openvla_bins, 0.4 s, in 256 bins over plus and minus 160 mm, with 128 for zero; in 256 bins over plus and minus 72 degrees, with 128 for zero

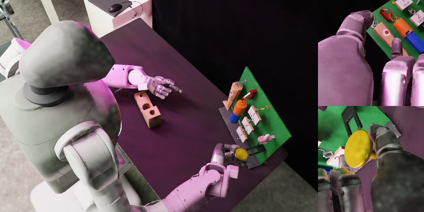R 338 198 1067, 95 -13 28, 26 82 -51, 49, tips -53 -68 201, -51 -129 200, -26 -78 97, -6 -81 91, 13 -87 80. L 80 -82 1204, 52 22 -83, 60 60 53, 43, tips -53 72 195, -53 125 195, -28 80 95, -8 83 91, 11 89 81. Camera 1156, 0 -51 -86

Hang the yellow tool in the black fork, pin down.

132 126 128 129 127 128 7 128 128 128 128 128 128 128 128 128 128 128 128 128 128 128 128 128 128 128 128 128 122 128 128 128 128 128 128 128 128 128 128 128 128 128 128 128
